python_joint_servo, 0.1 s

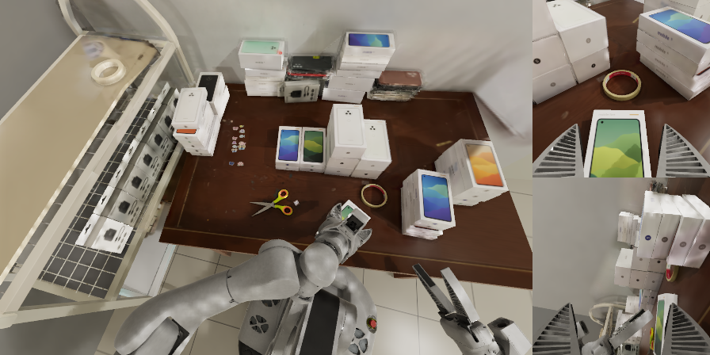R joints -86 -23 14 -78 83 -60 35, 312 -163 130, 68 73 10, 16 -2 -99, 119. L joints 52 33 39 -109 -79 57 45, 385 36 74, 67 -26 -70, -37 -93 -1, 101. Base. Camera 126 163 756, 37 24 -90, 42 -90 -7
right.servo_j([-1.508, -0.397, 0.243, -1.362, 1.454, -1.041, 0.614])
right.gripper.move(0.119)
left.servo_j([0.914, 0.574, 0.683, -1.896, -1.374, 1.003, 0.793])
left.gripper.move(0.101)
base.move(0.000, 0.000, 0.000)

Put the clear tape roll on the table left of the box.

right.gripper.move(0.120)
left.servo_j([0.901, 0.532, 0.742, -1.839, -1.263, 0.917, 0.734])
left.gripper.move(0.061)
